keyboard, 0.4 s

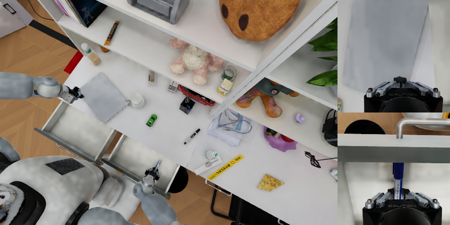R -81 1266 -78, 16 94 30, -89 0 46, 18. L -535 1092 369, 10 98 18, -55 21 -81, 0. Camera 1167, 0 97 24, 100 0 0

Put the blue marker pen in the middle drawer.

R> a1 f2 z17
